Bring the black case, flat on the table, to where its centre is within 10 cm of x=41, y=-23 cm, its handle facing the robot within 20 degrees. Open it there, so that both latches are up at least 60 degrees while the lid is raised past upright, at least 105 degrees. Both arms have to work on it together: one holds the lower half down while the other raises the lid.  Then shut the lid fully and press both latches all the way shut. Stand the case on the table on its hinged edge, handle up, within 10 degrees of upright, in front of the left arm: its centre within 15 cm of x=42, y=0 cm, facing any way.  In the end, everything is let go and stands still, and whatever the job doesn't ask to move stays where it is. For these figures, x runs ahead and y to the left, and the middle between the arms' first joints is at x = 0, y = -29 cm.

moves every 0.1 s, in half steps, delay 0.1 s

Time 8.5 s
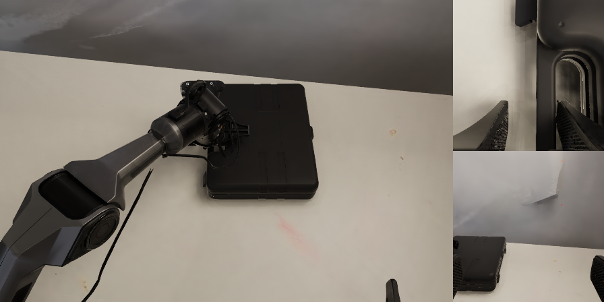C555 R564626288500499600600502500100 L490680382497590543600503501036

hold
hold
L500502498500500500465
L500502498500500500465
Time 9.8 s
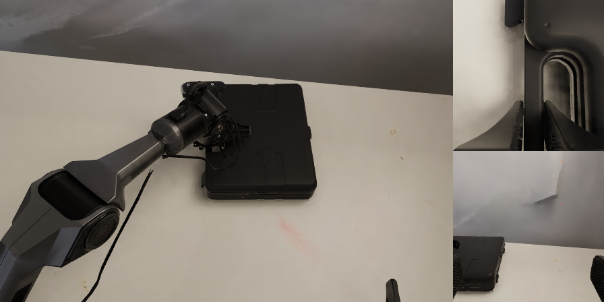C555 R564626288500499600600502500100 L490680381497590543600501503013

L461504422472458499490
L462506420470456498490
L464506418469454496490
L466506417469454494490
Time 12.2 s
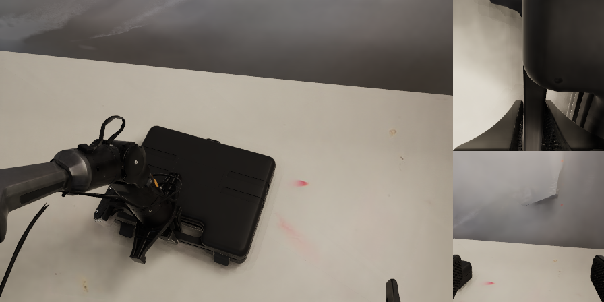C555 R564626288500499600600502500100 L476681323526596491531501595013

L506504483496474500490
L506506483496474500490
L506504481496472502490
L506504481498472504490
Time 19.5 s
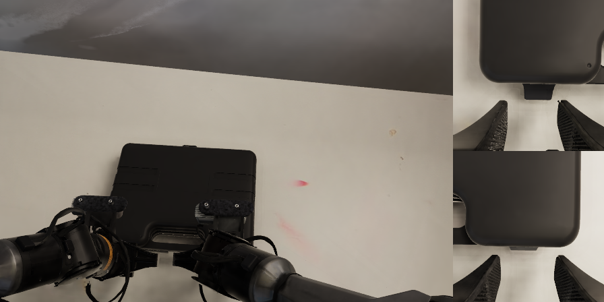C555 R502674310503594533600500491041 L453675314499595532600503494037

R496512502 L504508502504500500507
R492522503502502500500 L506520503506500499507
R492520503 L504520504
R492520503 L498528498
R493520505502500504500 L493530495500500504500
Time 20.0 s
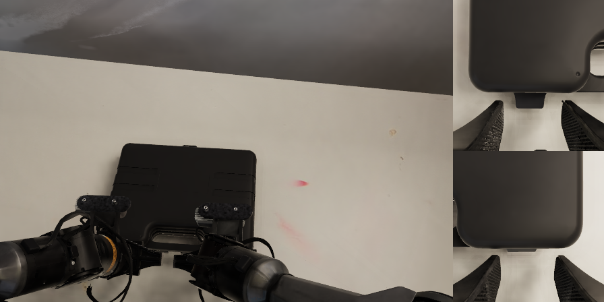C555 R502677310505594533599498490041 L455676316502593536600501493043

R493522505504500504500 L493532495502500504500
R494516503 L493526495
R498518498 L493524495
R500520496 L491524495500498502500
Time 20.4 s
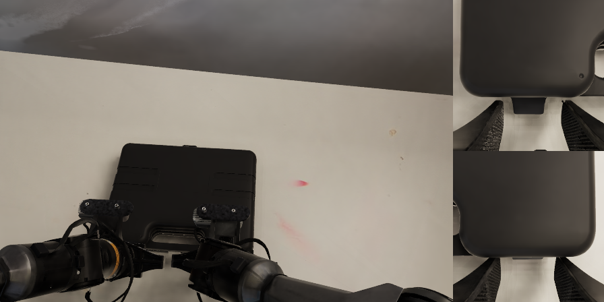C555 R501679312504594535599499489041 L455679317502592538600501492043

R502524496500500502500 L491526495
R502524498 L491528495500500502500
R502518498 L491522493
R502512496 L491518491
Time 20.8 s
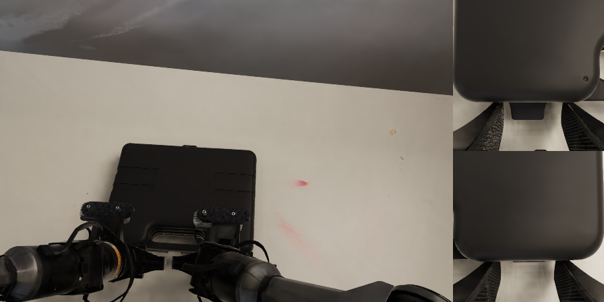C555 R501681312504593535599500488041 L456681317502592540600501492043

R502508496 L489514491
R502506496 L489512491
R502506496 L489512491
R504506496 L489512491
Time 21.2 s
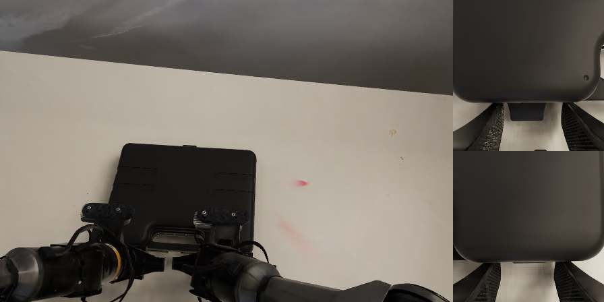C555 R500682312504593535599500488041 L456682317503592540600501492043

R502506496 L491510493
R502504498 L494506497
L496502498
hold
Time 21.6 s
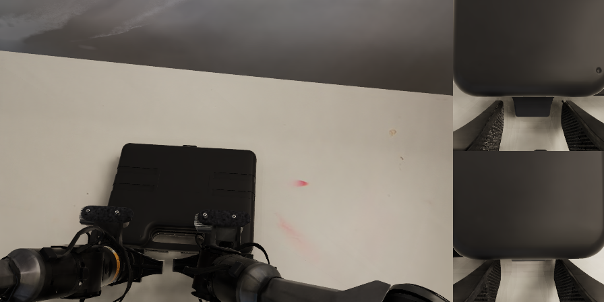C555 R501683311504594535599500489041 L455683316501592539600502492043

hold
R500500500500502500473 L500500500500500500471
R500500500500502500473 L500500500500500500471
R500500500502500500485 L500500500500500500483
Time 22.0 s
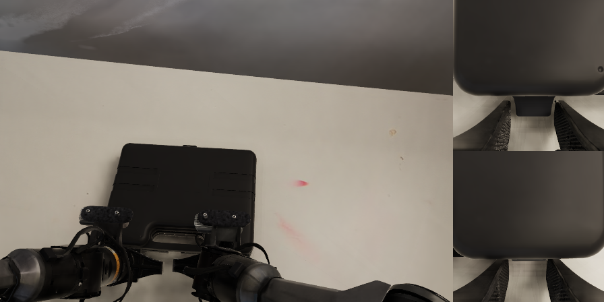C555 R501683311503594535599501489028 L454683316501592539600502492029

R502500500500500498488 L500500500500500500489
R502500500500502498488 L500500500500500500489
R502500500500500498488 L500500500500500500489
hold
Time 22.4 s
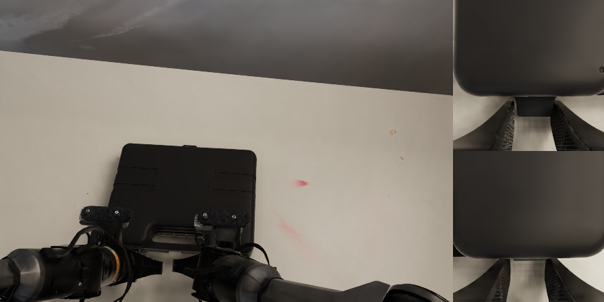C555 R501683311503593535599501489026 L454683316501592539600502492026

hold
R500498498490500501490 L500498498486500502490
R498496496478500503490 L500496496472500503490
R497496494470500504490 L503494494462502504490
R497494492466500504490 L503492492456502503490
R497494492466500504490 L503492492454502503490
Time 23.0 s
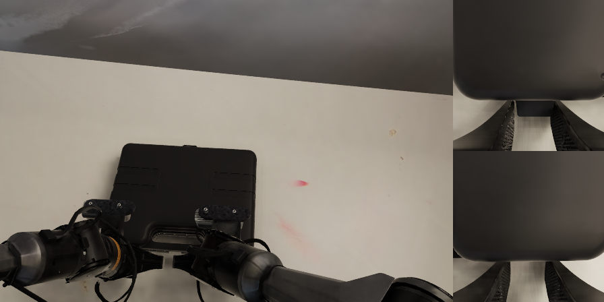C555 R500682311503597526599500489026 L454683315500597526600502492026

R497494492466500504490 L503492492454502503490
R497494492464500504490 L503492492454502503490
R497494492464500504490 L503490492456502503490
R497494492464500504490 L503490492456502503490
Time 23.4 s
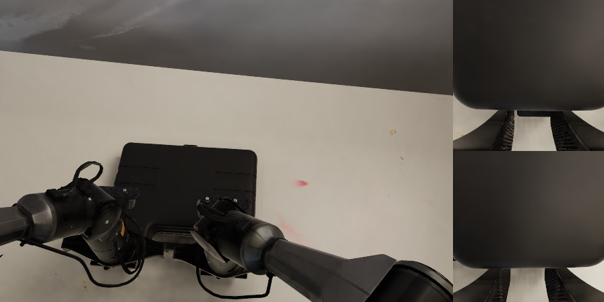C555 R500682310501600508599499488026 L454682315498600502600503492026

R497494492464500504490 L503490492454500503490
R497494492464500504490 L503490494454500501490
R497494492464500504490 L503488494454500501490
R497494492476500505490 L503492494468500500490
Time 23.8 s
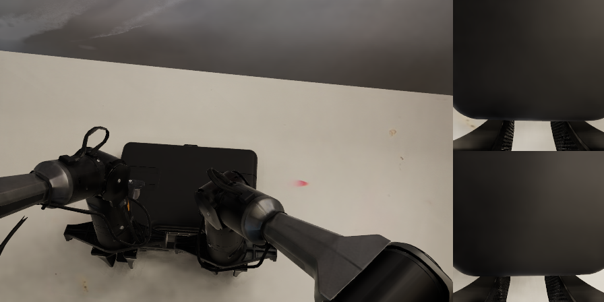C555 R500681309500599489599499488026 L454681314495597478600503492026

R497498494486500504490 L505494495482500500490
R498498496494500503490 L504498498492500499490
R498500496 L504498496
R498500496 L504498496
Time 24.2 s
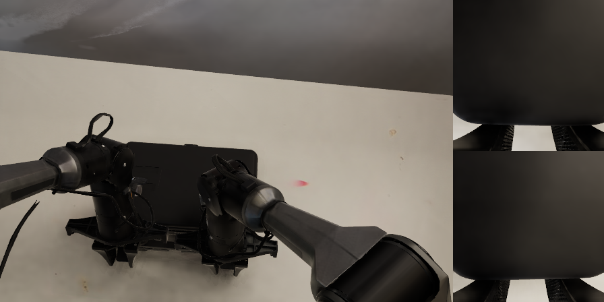C555 R500680309499598483599498488026 L454680314494595469600503491026

R498500496 L504498496
R498500496 L504498496
R498500496 L504498496
R496500496 L502500496
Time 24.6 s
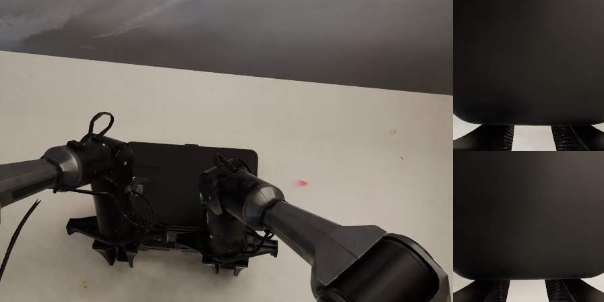C555 R501680309499598482599498488026 L454680314494595468600503490026

R496500496 L502500496
R496500496
R498500496
hold
R498500498500500500517 L502500498500498500518
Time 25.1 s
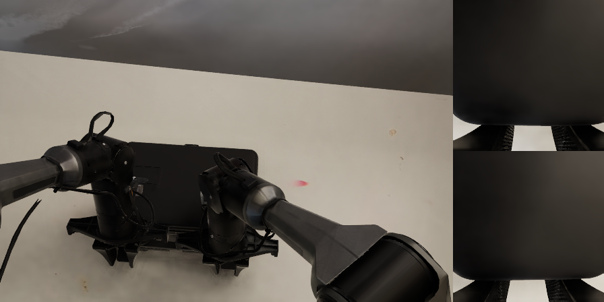C555 R501680309499598481599499488026 L455680313495595468600502490026

R498500498500500500517 L500500498500500500518
R498500500500500500512 L500500500502500500513
R502498504 L497498506
R505498505 L497498506
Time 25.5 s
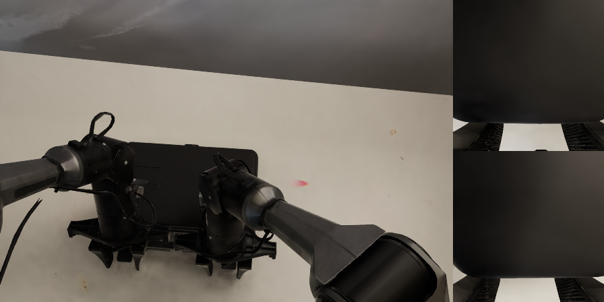C555 R500680308498598480599500488042 L455680312496594466600501492043

R505498505 L497500506
R504498504 L496500504
R505496505516500498500 L499500508520502498500
R503494508530500496500 L501500510536500496500
R501494508542502497500 L501502512546500495500
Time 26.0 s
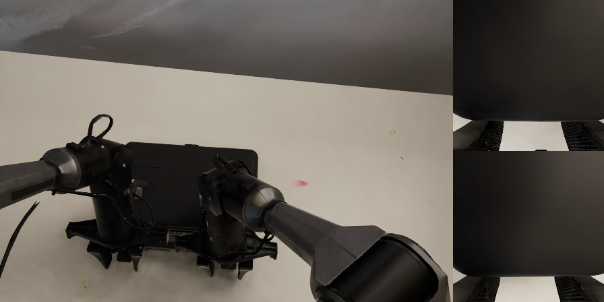C555 R500680308500598482599498489042 L454680312496595470600502491043

R497492512546502499500 L504502514550500496500
R498492514546502499500 L506504515552500496500
R498494514546502499500 L506502517552498494500
R498494514548500498500 L506502519553498492500
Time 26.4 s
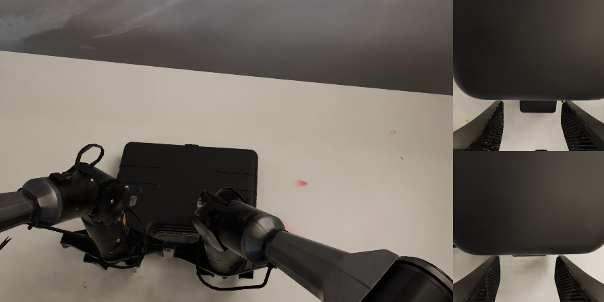C555 R501680308503600505599498489042 L454681313496600495600503491043

R498494514548500500500 L506500519553500492500
R498496514546500501500 L508498517553500492500
R495496513546500501500 L510498517551500492500
R495502513546500501500 L512496517551500492500
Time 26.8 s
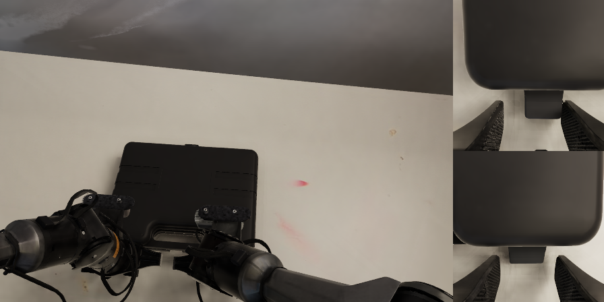C555 R502681310506595530599498488042 L453681315498597524600504492043

R495506511546500501500 L512496517551500490500
R495502509530500502500 L514494512535500490500
R495500507517500504500 L513494509519500492500
R496502502 L511496505507502495500
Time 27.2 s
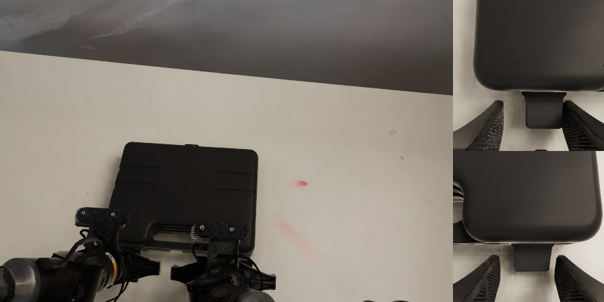C555 R500681311505586550599501488042 L453681317500588547600504492043

R500504500 L506498501
R502506498 L504498500
R502506498 L504498500
R502506498
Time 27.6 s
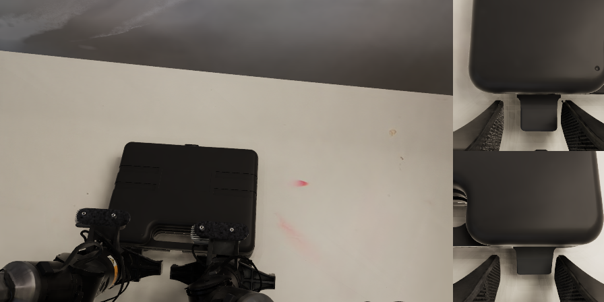C555 R500681311505586551599501489042 L454680318501588548600503492043

hold
hold
hold
hold
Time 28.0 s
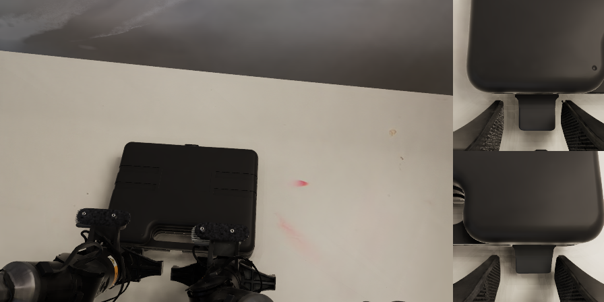C555 R500681311505586551599501489042 L454680318502588548600502492043

hold
R500500500500500500472 L500500500500500500472
R500500500500500500472 L500500500500500500472
R500500500500500500484 L500500500500500500483
R500498500500500500488 L502500500500500500489
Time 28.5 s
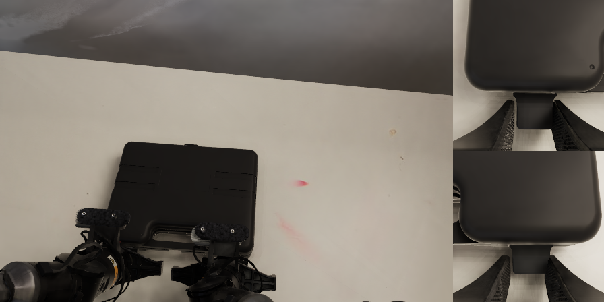C555 R500682311505586551599501489026 L454680318502588548600502492026

R500498500500500500488 L502500500500500500489
R500498500500498500488 L502500500500500500489
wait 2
R500498498484500502490
R500494496468500504490
R497492494454498503490
R497492492448498504490
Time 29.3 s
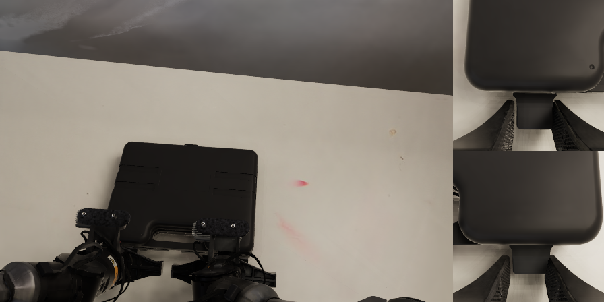C555 R500681311504590543599501489026 L454680317502588548600502492026

R497490492448500504490
R497490492448500504490
R497490494446500504490
R497488494446500506490
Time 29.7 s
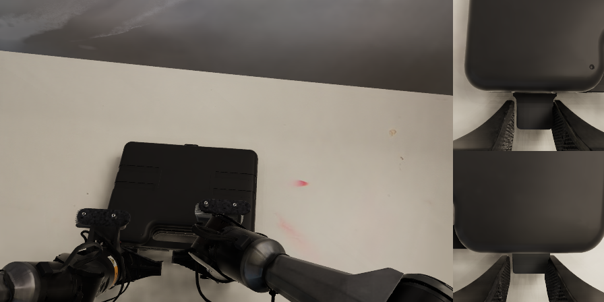C555 R500680310502599516599500488026 L454680317502588548600502492026

R497488494446500506490
R498488496448500506490
R498490496464500504490
R498494498480500504490
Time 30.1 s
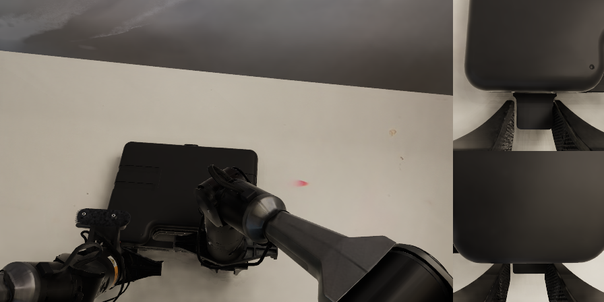C555 R500678309500599489599499489027 L454680317502588548600502492026

R498496498492500503490
hold
hold
hold
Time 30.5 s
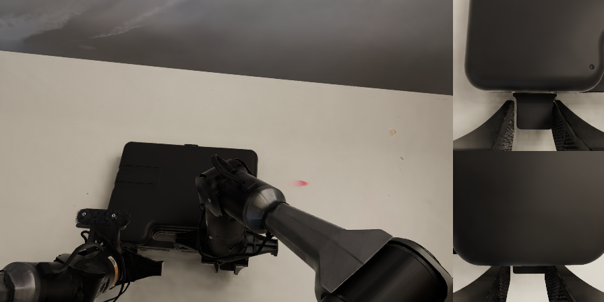C555 R500678309500599485599499489027 L454680317502588548600502492026

hold
hold
hold
hold
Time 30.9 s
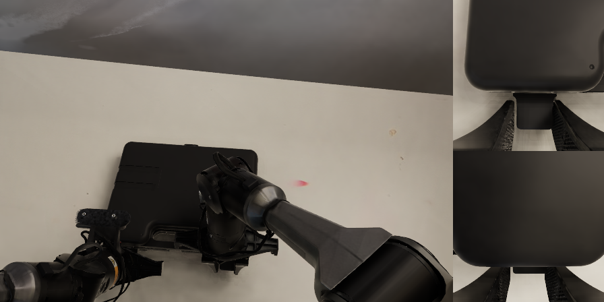C555 R500678309499599483599499489027 L454680317502588548600502492026

hold
hold
R498498500500500500514
R498498500500500500508
hold
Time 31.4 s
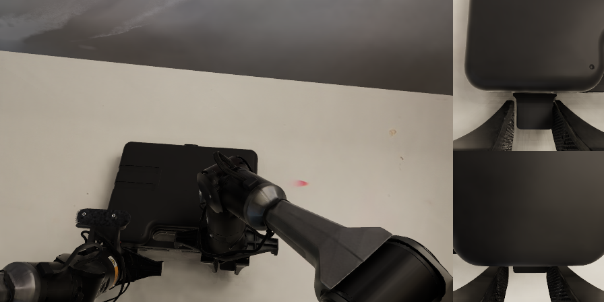C555 R500678309499598482599499489033 L454680317502588548600502492026

hold
hold
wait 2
R505478491512506501500
R510456481522512501500
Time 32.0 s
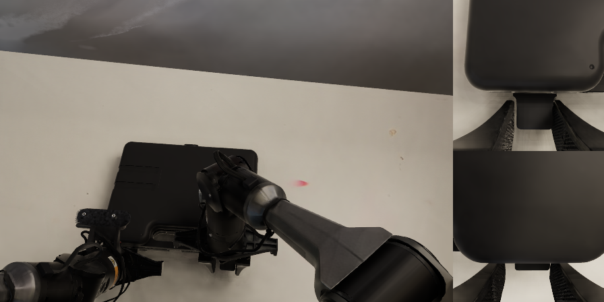C555 R500677309498598482599499488034 L454680317502588548600502492026

R526458481515526506500
R533472486503534512500
R541490493490540515500
R546498497484544518500
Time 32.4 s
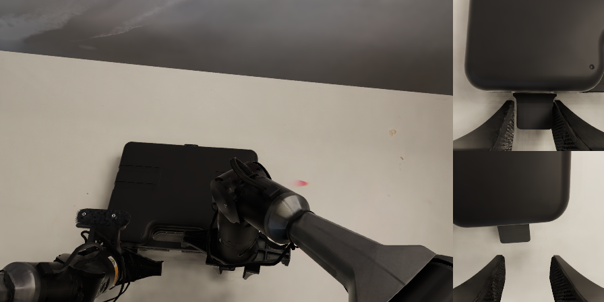C555 R504671306494599488597503477034 L454680317502588548600502492026

R544500497480544520500
R542500495480544520500
R538500496480544520500
R536500498482542520500
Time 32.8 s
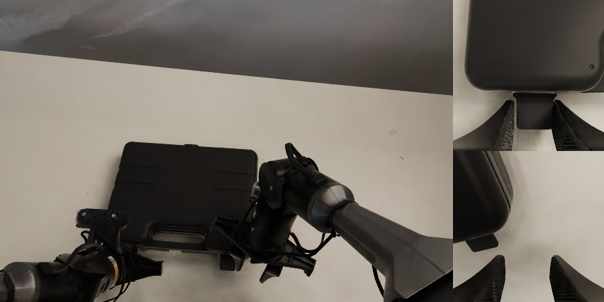C555 R512671305481596480588508453034 L454680317502588548600502492026

R533502504484542520500
R529502509484542520500
R522504516486544520500
R518506518486544520500
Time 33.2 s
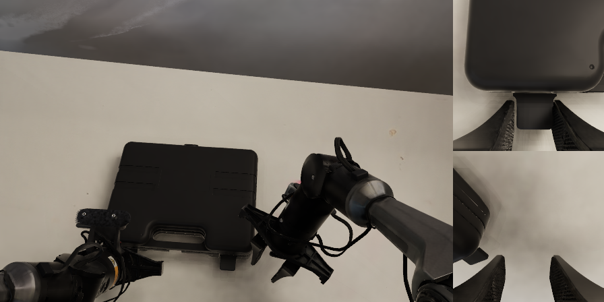C555 R517671307466591478573511432034 L455680317502588548600502492026

R513510521486544518500
R511512525486546518500
R509516527484546518500
R507518529484548516500
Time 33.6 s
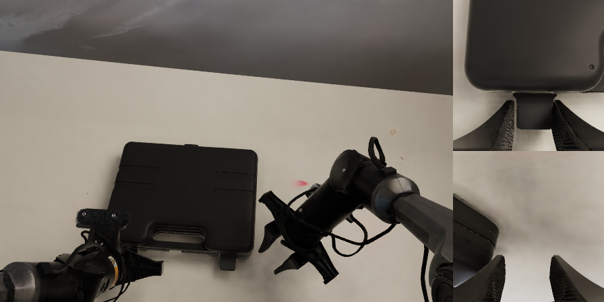C555 R519671311452586482554513417034 L455680317502588548600502492026

R506520530484548516500
R505520528484548516500
R503520526484550516500
R501520526484550516500
